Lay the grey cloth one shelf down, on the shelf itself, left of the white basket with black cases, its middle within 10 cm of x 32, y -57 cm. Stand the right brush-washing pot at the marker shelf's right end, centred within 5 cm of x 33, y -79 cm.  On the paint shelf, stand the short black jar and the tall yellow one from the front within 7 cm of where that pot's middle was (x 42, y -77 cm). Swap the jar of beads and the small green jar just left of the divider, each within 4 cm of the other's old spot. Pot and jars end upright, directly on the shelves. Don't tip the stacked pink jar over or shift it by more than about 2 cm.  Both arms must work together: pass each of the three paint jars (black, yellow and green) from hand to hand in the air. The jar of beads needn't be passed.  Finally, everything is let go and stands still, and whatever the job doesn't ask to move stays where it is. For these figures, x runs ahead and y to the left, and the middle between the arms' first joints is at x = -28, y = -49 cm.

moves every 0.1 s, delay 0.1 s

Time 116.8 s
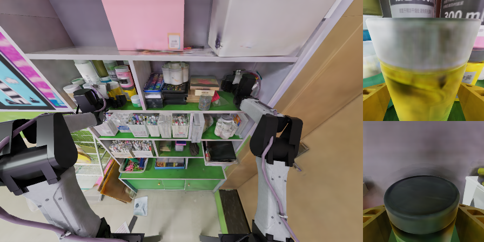C542 R582568417505499600600500495072 L405579390515505599599498486083

R497534508495500501490
R497533508494500501490
R496535508494500501490
R497534508494500501490
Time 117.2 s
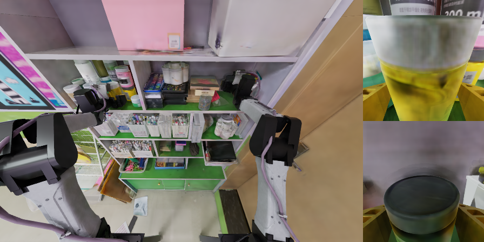C542 R582568418505499600600500495072 L405579390514505599599498486083

R497535508494500501490
R497534508494500501490
R497531507494500501490
R498521504496501500490
R499508501
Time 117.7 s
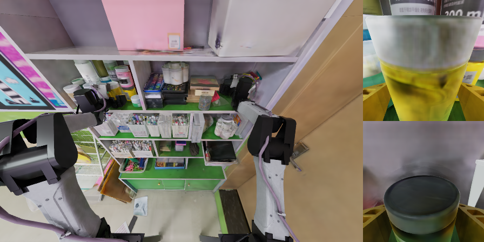C542 R582575419504503600600500496072 L405579390514505599599498486083

R500504500
R501504500
R501504500
R501504500
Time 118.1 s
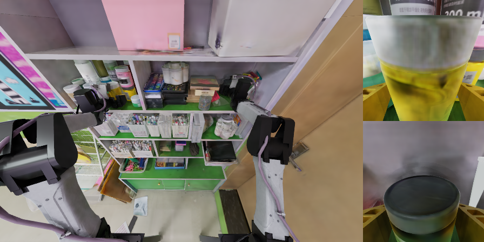C542 R581575419505503600600500495072 L405579390514505599599498486083

R501503500
R501503500
R501503500
R501503500
R500503500
R501503500
R501503500
R501503500
R500503500
R500503500
R500503500
R501503500
R500503500499500500517 L500500500500500500470
R500502500499500500517 L500500500500500500470
R500502500499499500512 L500500500500500500484
R499502500 L500500500500500500488
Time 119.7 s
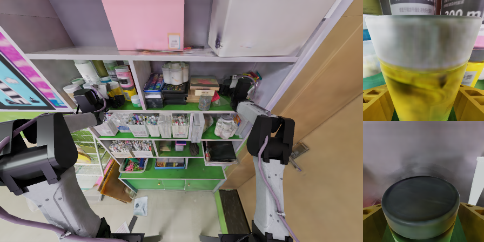C542 R582576419506503600600500494087 L405579390514505599599498486065

R499502500 L500500500500500500488
L500500500500500500488
R499494497 L500493498
R500488495 L499486496
R500483484 L498475487
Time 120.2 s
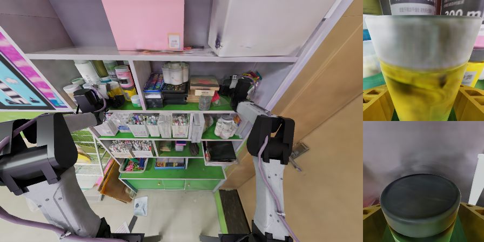C542 R582577419506505600600500494087 L404579390514506599599498486065

R499476472 L499465479
R499470460504500500500 L498464467
R499461453507500500500 L496463456504501502490
R499461453507500499500 L496461453506502502490
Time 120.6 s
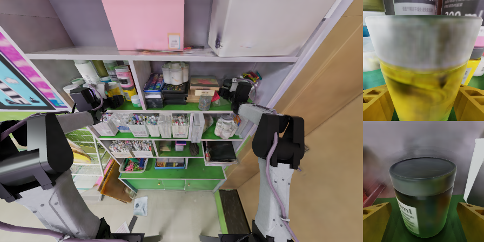C542 R580578410506508600600500494087 L403579384513511598599495487065

R499468454505499500500 L505461453507505503490
R500476454504499500500 L516461454508509503490
R500480452503498500500 L526460454508512503490
R502481463503499500500 L524460464509512504490
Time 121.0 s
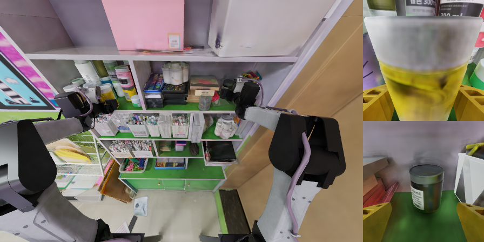C542 R578574395505507600600500495087 L403579371516513598599493485065

R502479463504495500500 L531462467509514504490
R501480459505492500500 L537464467510517504490
R499483453504489500500 L545464464510519504490
R498482464504490500500 L538464470510517504490
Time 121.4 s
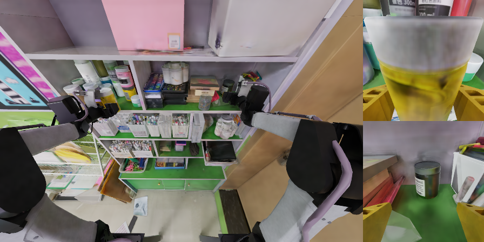C542 R579573383500507600600501500088 L411579363527513595596491474065

R494482467504487500500 L539465471510518504490
R492486465504485500500 L542467469510519504490
R491489460503483500500 L548467465511521504490
R492487469503486500500 L541465470512518505490
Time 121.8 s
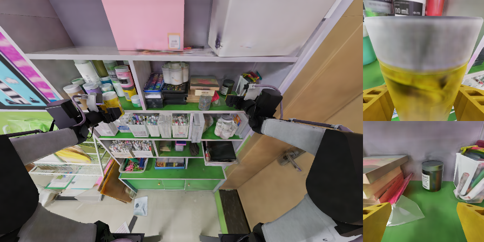C542 R577571372487506599599502513088 L421579356542512590591489460065

R487485469504484500500 L544465470512519505490
R484487467504483500500 L545468468511519505490
R483490462503481500500 L550472464510521504490
R486489470503485499500 L541471470510518504490
